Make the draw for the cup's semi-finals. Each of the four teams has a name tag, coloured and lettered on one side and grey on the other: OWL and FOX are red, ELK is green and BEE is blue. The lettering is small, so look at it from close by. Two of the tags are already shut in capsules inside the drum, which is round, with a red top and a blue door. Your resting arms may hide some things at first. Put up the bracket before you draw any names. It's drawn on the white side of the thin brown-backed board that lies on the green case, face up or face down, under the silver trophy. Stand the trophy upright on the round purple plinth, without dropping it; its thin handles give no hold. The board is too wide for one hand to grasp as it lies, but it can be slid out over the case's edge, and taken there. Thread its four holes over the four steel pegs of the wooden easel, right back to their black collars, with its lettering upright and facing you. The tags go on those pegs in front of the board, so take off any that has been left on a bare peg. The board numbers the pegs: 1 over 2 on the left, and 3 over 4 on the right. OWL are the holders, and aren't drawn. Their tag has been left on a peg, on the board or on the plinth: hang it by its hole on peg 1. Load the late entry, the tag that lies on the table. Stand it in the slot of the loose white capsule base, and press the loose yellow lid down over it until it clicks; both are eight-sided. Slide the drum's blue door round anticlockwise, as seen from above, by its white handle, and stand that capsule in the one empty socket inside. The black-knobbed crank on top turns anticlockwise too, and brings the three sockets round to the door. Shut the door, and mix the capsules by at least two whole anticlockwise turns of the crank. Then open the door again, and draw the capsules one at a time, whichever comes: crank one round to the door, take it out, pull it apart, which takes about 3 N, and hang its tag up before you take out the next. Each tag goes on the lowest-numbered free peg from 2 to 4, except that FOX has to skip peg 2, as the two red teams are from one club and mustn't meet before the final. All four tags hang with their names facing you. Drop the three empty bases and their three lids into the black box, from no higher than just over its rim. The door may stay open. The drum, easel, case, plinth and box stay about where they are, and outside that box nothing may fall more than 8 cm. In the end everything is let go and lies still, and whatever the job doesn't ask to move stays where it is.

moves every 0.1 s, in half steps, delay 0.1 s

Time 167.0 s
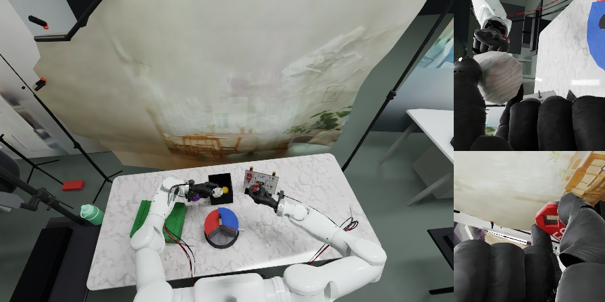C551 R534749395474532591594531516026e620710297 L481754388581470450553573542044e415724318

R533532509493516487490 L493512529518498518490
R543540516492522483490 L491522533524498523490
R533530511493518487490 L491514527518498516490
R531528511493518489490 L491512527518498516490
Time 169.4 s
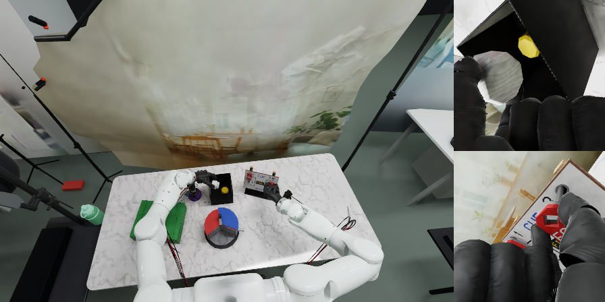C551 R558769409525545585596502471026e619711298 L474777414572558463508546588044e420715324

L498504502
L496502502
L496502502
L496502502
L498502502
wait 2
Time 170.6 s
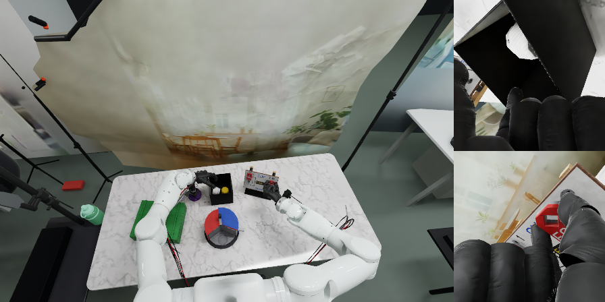C551 R558769411526540588596502471026e617713300 L474777414573558463508546589061e420715324

R510510515
R508508517
R507504513
R505504513
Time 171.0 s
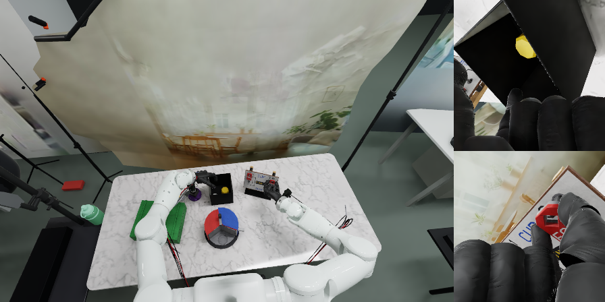C551 R559771414526540588596502471026e616715301 L474777414573558463508546589062e420715324

R507506513
R507506515
R505506513
R503504508
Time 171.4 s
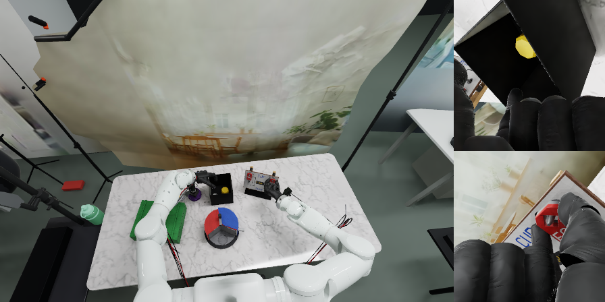C551 R560772416527540588596501470026e615716302 L474777414573558463508546589062e420715324

hold
hold
hold
R500500500500500500521 L500484500
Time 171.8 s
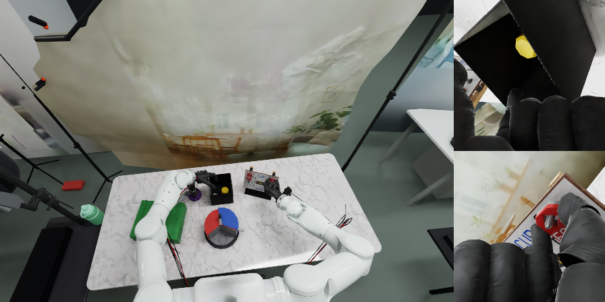C551 R560772417527539588595501470026e615716303 L474777414573558463508546589062e420715324

R500500500500500500521 L500466500
R500500500500500500514 L498450502
L498446504
L507468489516510504500
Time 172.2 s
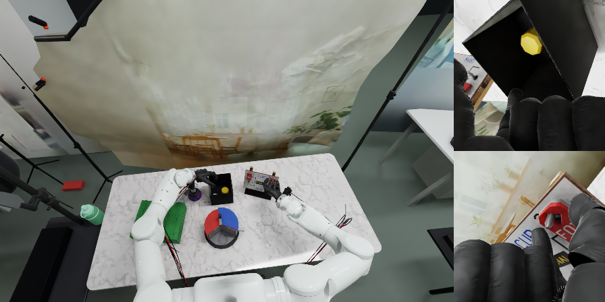C551 R560772417527539588596502470041e615716303 L474771414572558463508546588062e415713323

L515486475527518509500
L518502462531522511500
L520506458529522513500
L528508445527522513500
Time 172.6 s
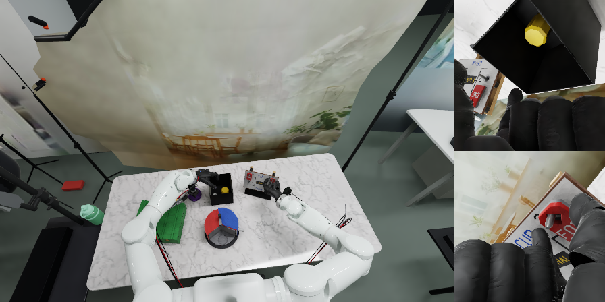C551 R560772417527539588596502470041e615716303 L477770408563571468517528595062e408712319

L535506435525524513500
L537510429519522512500
L537510431515518512500
L535510433513516511500
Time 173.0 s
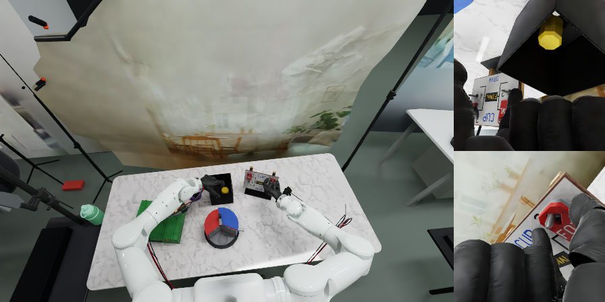C551 R560772417527539588596502470041e615716303 L484771396551581471529515594062e401712314

L533506437515514510500e478510478
L528504447515512508500e482512478
L523502454514510505500
L518500466512508503500
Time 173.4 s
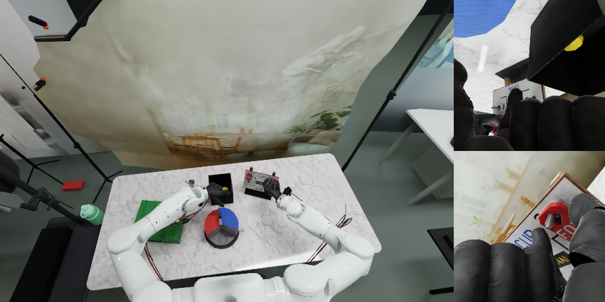C551 R560772417527539588596502470041e615716303 L490772386543587476537507593062e398713311

L510502477506506503500
L506508483504504502500
L506508484506504503500
L506510484506504503500
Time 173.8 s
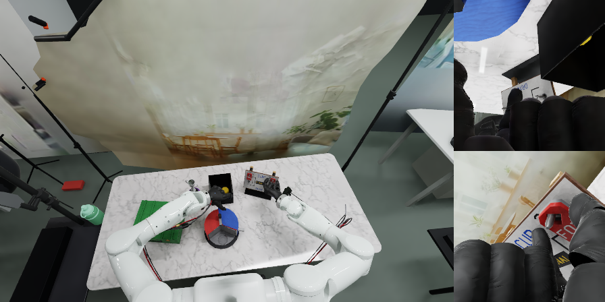C551 R560772417527539588596502470041e615716303 L492773382541589479540504592062e396713310

L505510486504502502500
L503508486504502502500
L503508486506504503500
L503508488
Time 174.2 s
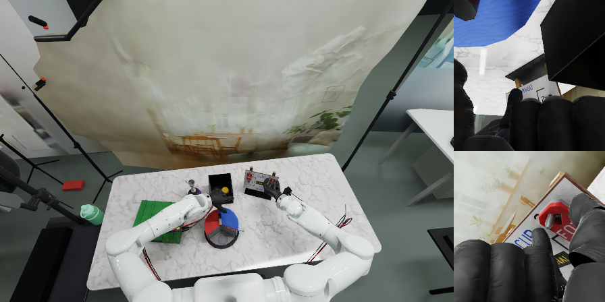C551 R560772417527539588596502470041e615716303 L493775380539590481542501591062e396713309

L501506492
hold
hold
hold
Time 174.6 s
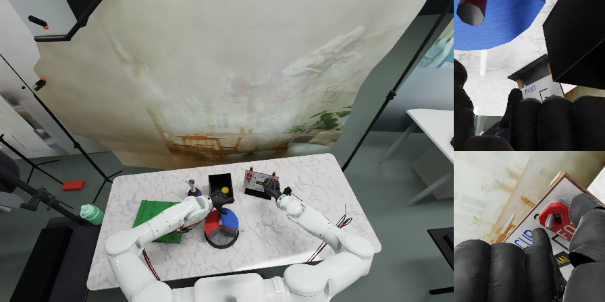C551 R560772417527539588596502470041e615715302 L493775379538591482543500590062e396714309

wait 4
R494496479 L500518500
R488490459 L500538500
R482492444 L498548500
R482492442 L496544502
R468502442492494501508 L487524505
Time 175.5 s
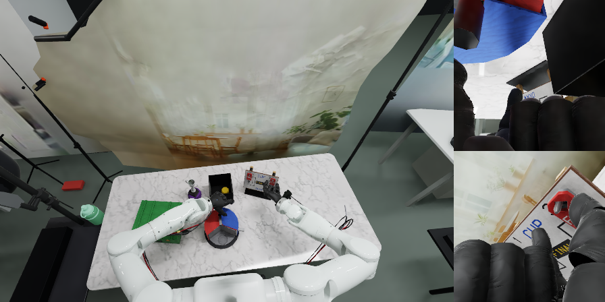C551 R558769409527539588595502470041e618713299 L493783379538591482542500591062e396716309

R452514443483492504508 L481510506
R444518442479492508505 L477502510
R443516444479492508509 L469500511
R445516444481490506509 L461500510
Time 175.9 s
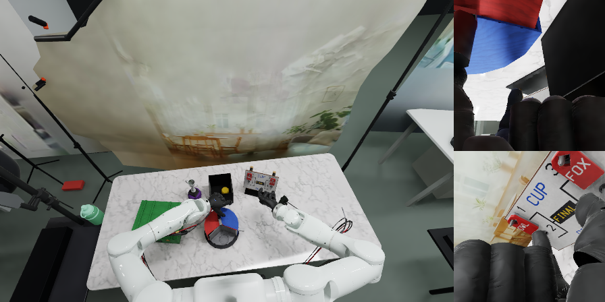C551 R549771398521551584596503474051e619711297 L489784379539590481543500590062e396716307

R445514444481490508505 L459498508
R447516444479492508508 L464498498
R445514444477492506508 L467498489
R445512444479492504505 L470498481
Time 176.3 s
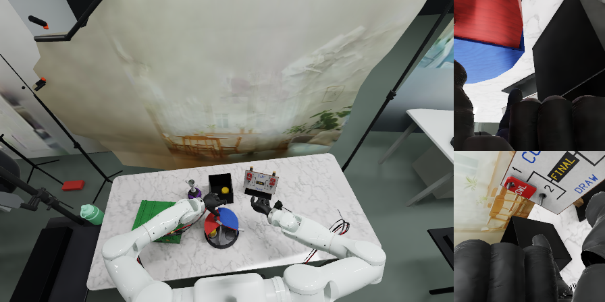C551 R539774388514563576598504478061e620711296 L482784379539590482542500591062e392715304

R443508446479490506500 L477500473
R441506448477490506500 L485502466
R443504450477492504500 L490502465
R441500452477490504500 L495502471
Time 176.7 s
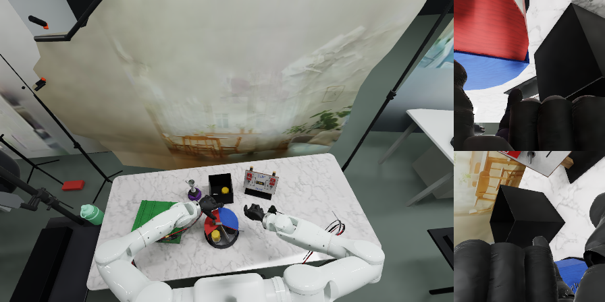C551 R528776377509575566598504483062e619712298 L478784374538591482542500591062e388714300

R441498452477490504500 L500500476
R444498454479490504500 L504500478e493508485
R442500456482490502500 L504500484e495510487
R440504456482488500500 L503500492
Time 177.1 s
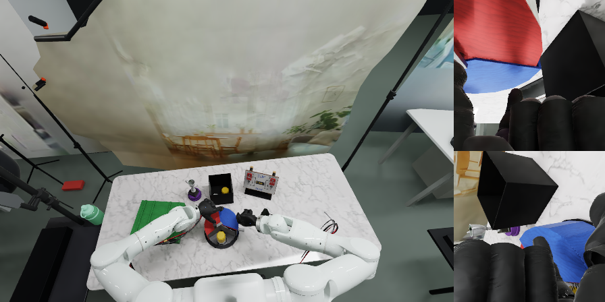C551 R518777368504585553599503488062e616715301 L478784370538591482542500591062e387714297

R438504457484488500500e478534520 L500498496
R440506460486488501500e474536519
R436510457486486501500
R438514457488484501500
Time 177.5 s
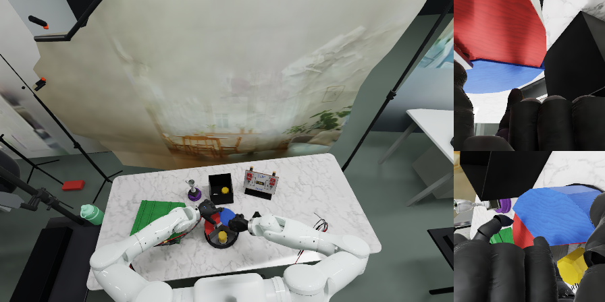C551 R506778359500590544600502497062e611721306 L478784369538591482542500591062e386715296

R440516462490484499500
R443518464490486497500
R451514471494488497500
R460512478496490500500
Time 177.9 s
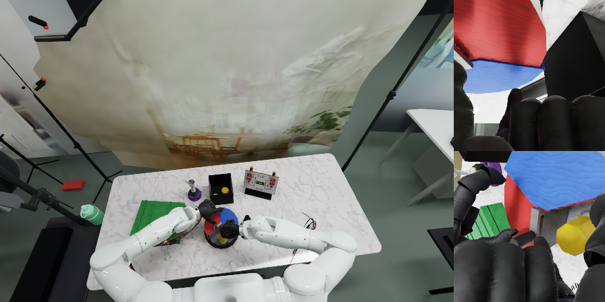C551 R496781353497592538600501505062e606725310 L478784369538591482542500591062e386715296

R477508488496492500500
R483510488496494500500
R483512490
R481514486498496498500
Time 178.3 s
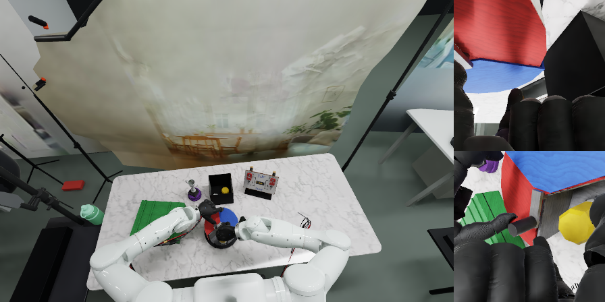C551 R491783350496593536600501510062e602728312 L478784369538591482543500591062e386715296

R487514489498494498500
R489512491
R489512493498496500500
R489510491
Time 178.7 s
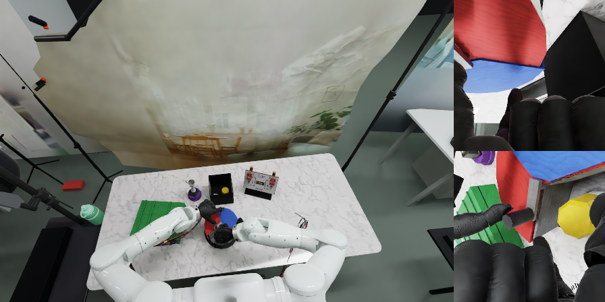C551 R488785349495593535599500512062e600729313 L478784369538591482543500591062e386715296

R489510491498496500500
R492508495
R496506496
hold
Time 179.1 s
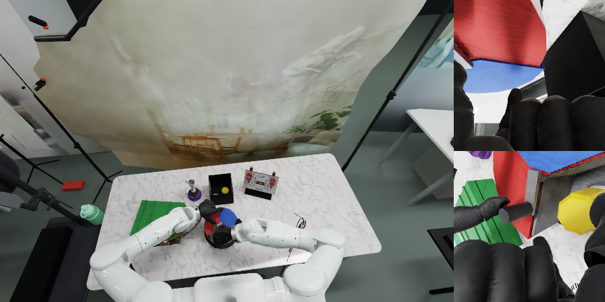C551 R487786348495594534599501514062e599730314 L478784369538591482543500591062e386714296

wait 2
R498514500486506499500 L498494504
R498528502472510497500 L495488506
R497534510476510496500 L495462508500500498500
R499536510482508496500 L495438506498498496500
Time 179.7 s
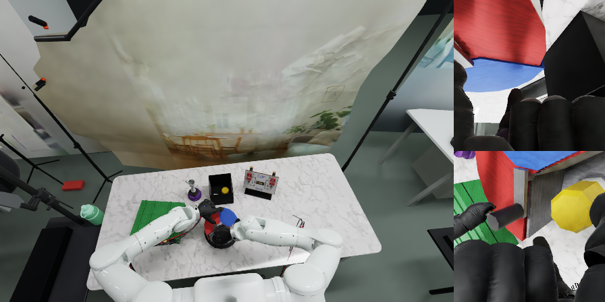C551 R486791348498598522600500509062e596732315 L478782369539590480543501590062e386713296

R500540502490504499500 L495432508493498485500
R500542500 L491438505489496475500
R500528496498500500466 L485448509483494470500
R500512496498500500466 L483456508483494472500
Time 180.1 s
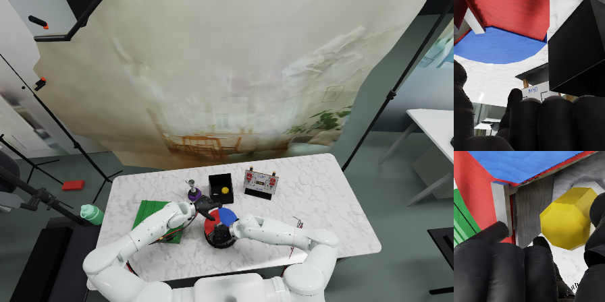C551 R486798348499598518600500508046e594734315 L477769369553580473542503591062e383711294

R500502500500500500486 L487474509490494483500
R498500500500500500491 L489480505490494483500
R498500500500500500491 L494478501488496481500
R500500500500500500491 L489480507490496483500
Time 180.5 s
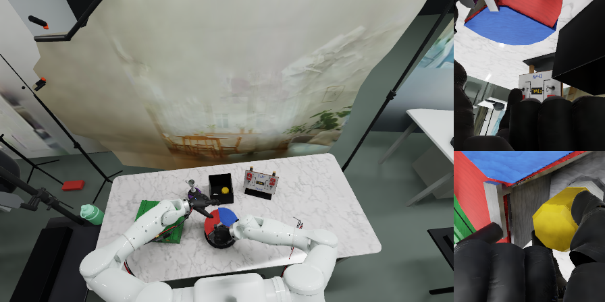C551 R486798348499598518600500508042e594734315 L476763369565569468540506592062e382710292

L491484505493498487500
L491488505493496487500
L492488503493496485500
L492490503491496485500
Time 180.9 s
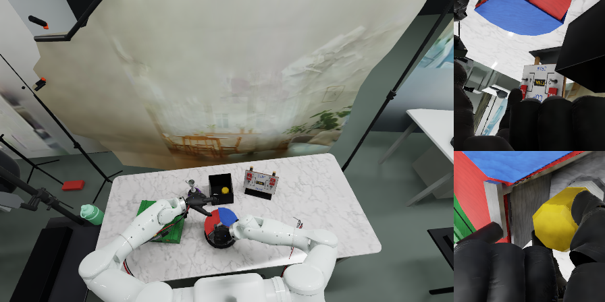C551 R486798348499598517600500508042e594734315 L475760369571561465539506592062e382710291

L492490503492496483500
L494492503495496489500
L496500504
L498500504
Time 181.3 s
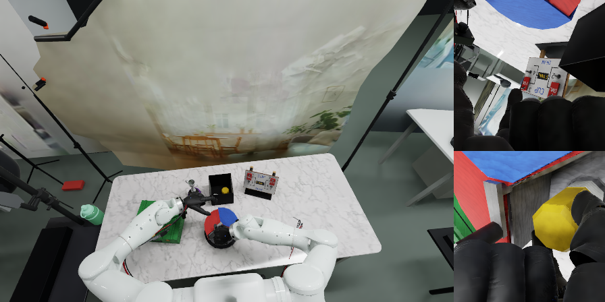C551 R486798348499598517600500508042e594734315 L474758369577553464538507592062e382711290

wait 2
R500472500 L507486513497498490500
R500442500 L516470522494498479500
R496420504 L520466524493498475500
R495418506 L518470522493496475500
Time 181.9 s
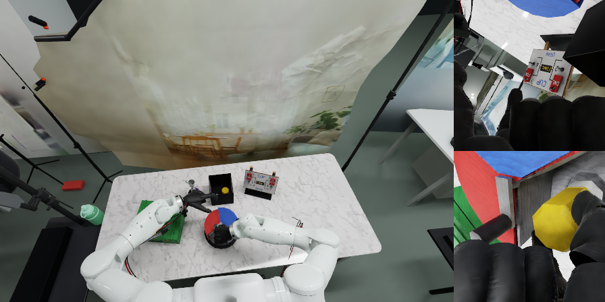C551 R487790347499599516600499508042e596732315 L476753372583542463538506592062e383712292

R503422512499508514490 L516474518492496477500
R508422519496516524490 L514476516494496477500
R510450515496512518490 L511484511497498486500
R509450511496510518490 L507490507497498486500
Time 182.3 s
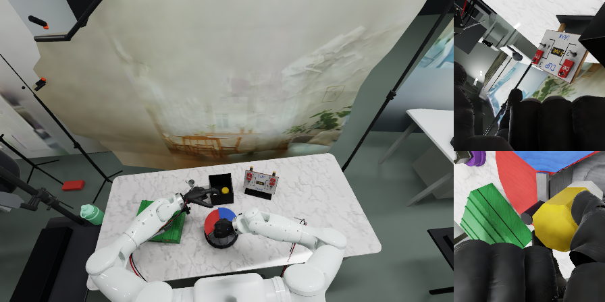C551 R488776350490598515600510500042e601728314 L479749375589528464536505593062e385715294

R513438513496512524490 L509484507496496481500
R512446515498510518490 L507492507495496485500
R512448515502508516490 L506492505497496486500
R512436517504506521490 L506490505496496483500
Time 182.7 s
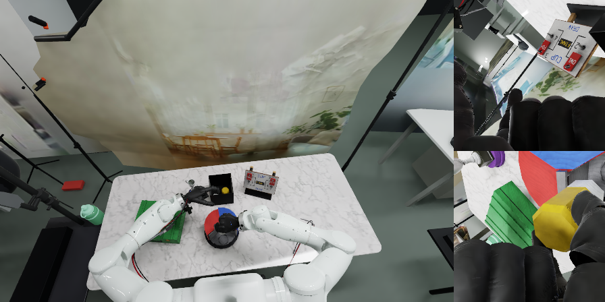C551 R490767352480597514597521494042e605725310 L480746376592518466534503594062e386716295

R516438520504506519490 L506492503496496483500
R518440522506506517490 L506494503498496484500
R520436524508504519490 L506494503498494484500
R521436526508504519490 L506494503496494483500
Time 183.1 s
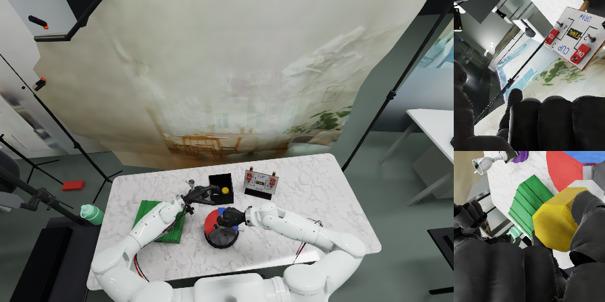C551 R494753357466592519593536491042e611720306 L481744377595505469531501595062e387719294

R525440531508506521490 L506494501496496483500
R525440533508508523490 L506494501498496484500
R527444533506508521490 L504496502498496484500
R529446535506506521490 L504498502498496484500
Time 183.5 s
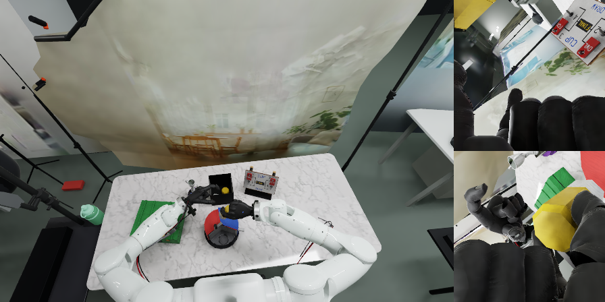C551 R498742363453585525586550489042e616716302 L482743377596493472528499596062e388722294

R530444539506508523490 L506498503498494484500
R528448539506508523490 L506498501497494486500
R525454533504506519490 L506498499497496488500e509522493
R521462526502506516490 L508496499499498490500e509520493
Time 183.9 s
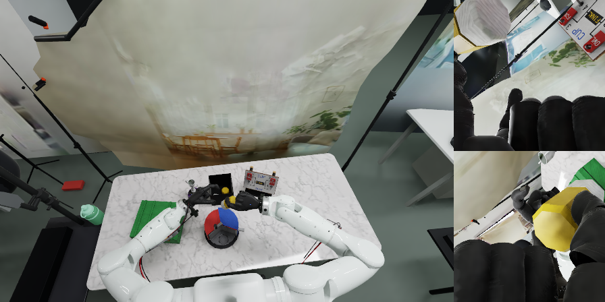C551 R503732369443577529578562488042e618713299 L483742378596485476524498597062e390725294

R518468524503506514490 L508496499499498492500
R514476518503504510490 L506498501
R512480515503504508490 L504498500498500496500
R509482513501502508490 L504496498
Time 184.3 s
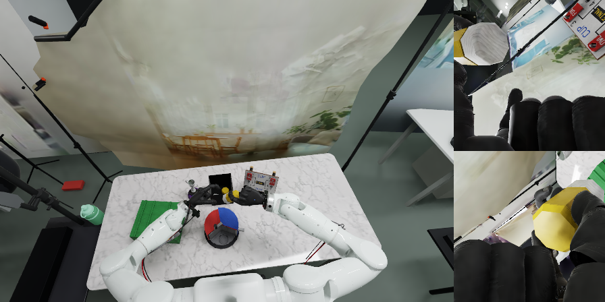C551 R506726373437571533571569487042e619711298 L484742378595479477523498597062e391727293

R507484511501502506490 L504498498500498496500
R505490507
R502494502 L508500499500500496500
L514496497498500496500
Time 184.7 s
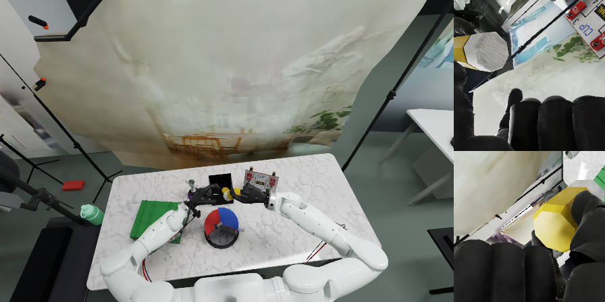C551 R507725374436569534570571487042e619711297 L484741378595477478522498597062e391728293

R500496502 L516496498498498496500
R500496502 L512496497
R500496500 L508498497
L504498498e504510496
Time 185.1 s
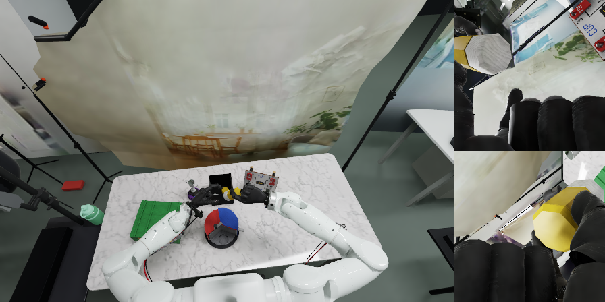C551 R508725375436569534570571487042e619711297 L486741377595475479521498598062e392729293

Le504510496
hold
hold
hold
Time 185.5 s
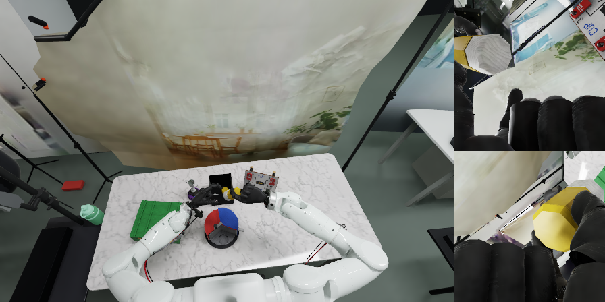C551 R508724374436569534569571487042e619711297 L487740377595475479521498598062e393731293

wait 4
L518498500502496496500
L532496499503494492500
L537494496501494492500
L526494499502494496500
L520494498
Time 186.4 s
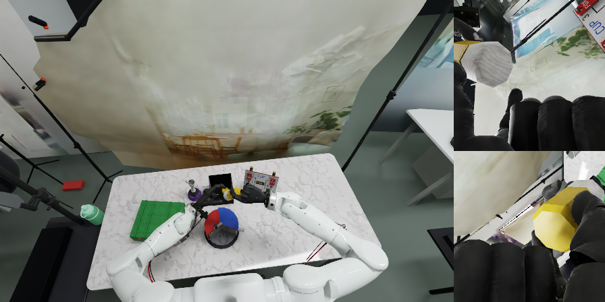C551 R508724374436569534569571487042e619711297 L493740377595473482517495598062e395733293

L516494500
L512494499
L512494497
L512494497
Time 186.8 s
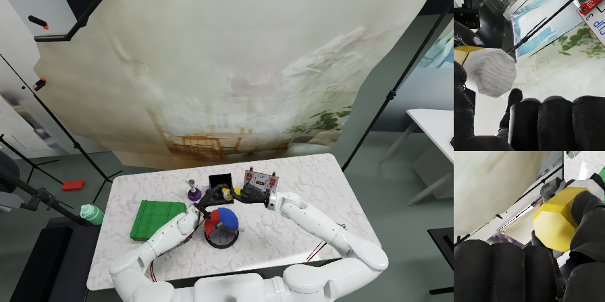C551 R508724374436569534569571487042e619711297 L496739377595472483517495598062e396734294

L514494497
L508496499
L502498500500500498466
L500500502500500498466
